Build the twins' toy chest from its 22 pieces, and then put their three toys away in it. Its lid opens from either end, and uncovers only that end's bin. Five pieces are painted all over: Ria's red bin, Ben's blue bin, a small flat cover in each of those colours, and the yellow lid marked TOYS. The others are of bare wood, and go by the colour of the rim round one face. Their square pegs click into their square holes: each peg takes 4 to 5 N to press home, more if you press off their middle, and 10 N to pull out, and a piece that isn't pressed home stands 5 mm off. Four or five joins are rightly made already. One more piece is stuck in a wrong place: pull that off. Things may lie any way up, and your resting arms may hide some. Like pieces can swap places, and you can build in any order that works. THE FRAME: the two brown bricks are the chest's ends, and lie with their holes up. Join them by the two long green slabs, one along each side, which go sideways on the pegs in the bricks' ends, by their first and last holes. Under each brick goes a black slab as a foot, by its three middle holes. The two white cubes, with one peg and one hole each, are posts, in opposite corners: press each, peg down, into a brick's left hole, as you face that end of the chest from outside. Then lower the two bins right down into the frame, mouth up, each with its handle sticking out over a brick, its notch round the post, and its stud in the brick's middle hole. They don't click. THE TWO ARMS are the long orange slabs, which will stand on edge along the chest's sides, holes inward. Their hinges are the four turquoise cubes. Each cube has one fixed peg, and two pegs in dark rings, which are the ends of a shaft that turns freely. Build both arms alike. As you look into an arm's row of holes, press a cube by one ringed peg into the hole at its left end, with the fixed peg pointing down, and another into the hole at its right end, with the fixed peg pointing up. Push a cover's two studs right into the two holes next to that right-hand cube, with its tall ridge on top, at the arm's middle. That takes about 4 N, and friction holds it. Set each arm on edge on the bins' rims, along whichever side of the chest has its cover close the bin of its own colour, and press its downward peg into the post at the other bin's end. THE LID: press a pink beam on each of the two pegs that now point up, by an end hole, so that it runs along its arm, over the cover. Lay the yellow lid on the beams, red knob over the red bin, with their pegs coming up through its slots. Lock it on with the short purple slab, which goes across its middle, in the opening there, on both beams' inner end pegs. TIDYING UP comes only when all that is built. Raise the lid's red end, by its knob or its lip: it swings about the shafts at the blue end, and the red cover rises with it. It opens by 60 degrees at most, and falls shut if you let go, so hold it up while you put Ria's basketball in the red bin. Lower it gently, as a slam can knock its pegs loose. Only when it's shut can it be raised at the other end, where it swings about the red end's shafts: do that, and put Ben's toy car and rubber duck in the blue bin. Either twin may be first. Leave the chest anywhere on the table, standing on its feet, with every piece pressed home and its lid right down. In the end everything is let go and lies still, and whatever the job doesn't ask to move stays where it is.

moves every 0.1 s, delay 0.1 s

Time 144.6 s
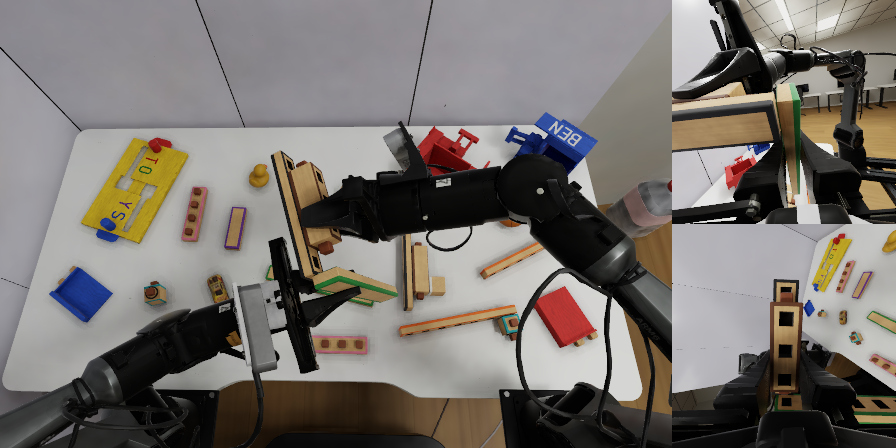C567 R487614298405532502532594513031 L502624286595486528529505404015

R501508490
R501508489
R500508490498498498490
R499508490498498498490
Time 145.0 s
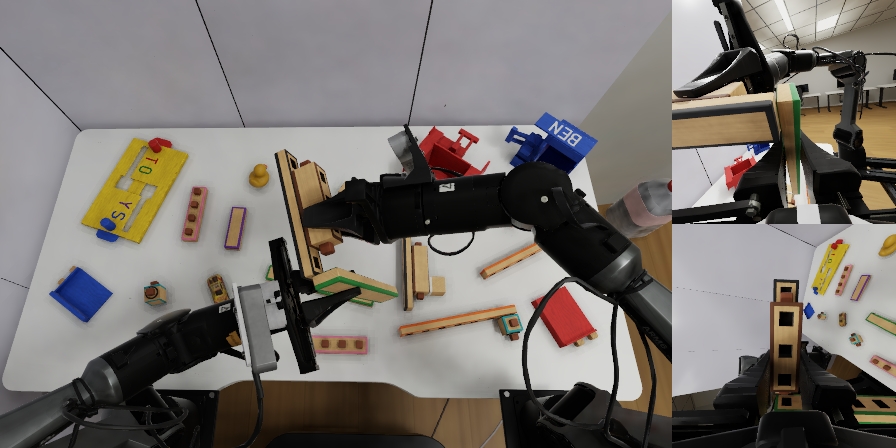C567 R487614298405531505532594513031 L502624286595486528529506404015

R499508491498498498490
R499508491498498498490
R499508491498497498490
R499508491498497498490
